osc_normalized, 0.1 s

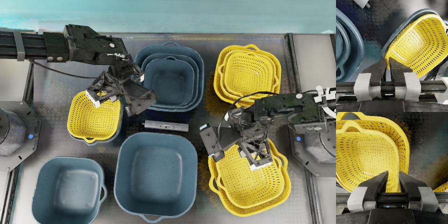R -29 -202 78, -21 -8 -98, 92 32 -22, 20. L 107 149 74, -16 19 -97, -64 73 25, 2. Camera -129 12 716, 29 -2 -96, 2 -100 3

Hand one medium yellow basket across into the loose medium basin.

[0.008, 0.004, -0.004, 0.001, 0.004, -0.001, 1.00, -0.006, 0.008, -0.001, 0.000, 0.000, 0.000, 0.54]
